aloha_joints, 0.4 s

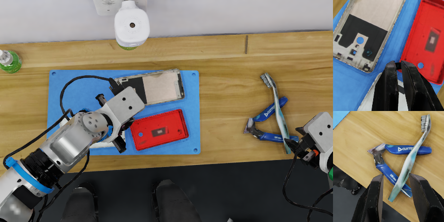R joints 3 -53 -9 15 14 17 58, 237 -299 88, 48 43 -77, 65 -76 -2, 29. L joints -41 28 -46 7 -24 52 -19, 275 35 42, 30 -47 -83, -80 -60 5, 7. Camera 144 9 864, 18 -6 -98, 1 -100 6
[-0.715, 0.483, -0.796, 0.114, -0.420, 0.900, -0.324, 0.09, 0.051, -0.917, -0.165, 0.260, 0.246, 0.291, 1.017, 0.37]

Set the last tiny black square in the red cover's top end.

[-0.717, 0.461, -0.852, 0.113, -0.410, 0.880, -0.331, 0.00, 0.051, -0.917, -0.165, 0.260, 0.246, 0.291, 1.017, 0.37]
